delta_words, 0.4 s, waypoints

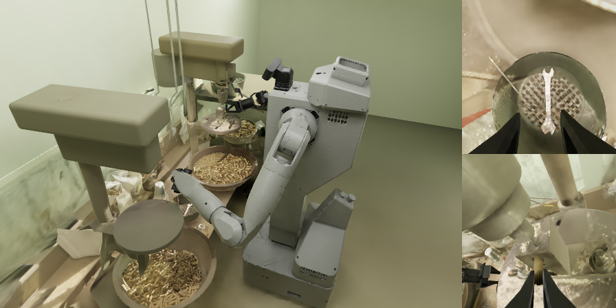R -15 746 1535, -92 39 3, 22 46 86, 8. L -257 1083 1209, 0 89 46, 96 13 -23, 38. Camera 1240, 0 56 83, 100 0 0

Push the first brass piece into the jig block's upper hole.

R left 10 up 5 away 4 tipnear 1 ccw 1 tipright 6 close 8 L right 0 open 1
